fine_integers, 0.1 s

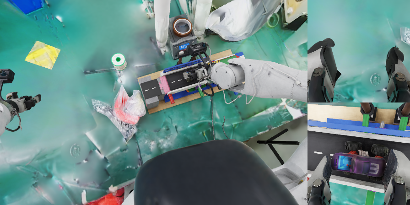R 481 -223 148, 46 32 -83, 20 -95 -26, 77. L 488 421 283, 49 -9 -87, -17 -99 1, 66. Camera 193 25 1044, 21 -5 -98, -25 -97 0
48097,-22279,14753,-27347,-1785,-7193,7674,48816,42141,28335,29775,-2551,7925,6620

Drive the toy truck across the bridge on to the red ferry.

48075,-24730,14287,-27443,-1714,-7122,7191,48817,42128,28320,29783,-2554,7918,6588
